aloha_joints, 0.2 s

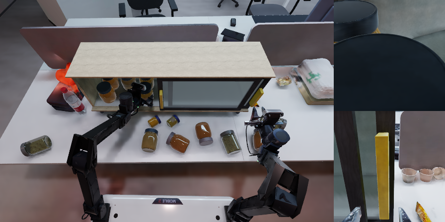R joints -30 92 39 55 -29 1, 437 -447 212, 100 1 1, 1 -100 0, 37. L joints -15 116 79 21 10 4, 575 126 162, 86 -40 -30, -42 -91 1, 86. Camera 6 -15 891, 52 2 -85, 2 -100 -1
[-0.254, 2.020, 1.385, 0.360, 0.166, 0.072, 0.97, -0.517, 1.603, 0.685, 0.965, -0.509, 0.011, 0.41]

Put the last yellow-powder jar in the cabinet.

[-0.255, 2.013, 1.396, 0.397, 0.165, 0.070, 0.73, -0.517, 1.603, 0.685, 0.965, -0.509, 0.011, 0.41]
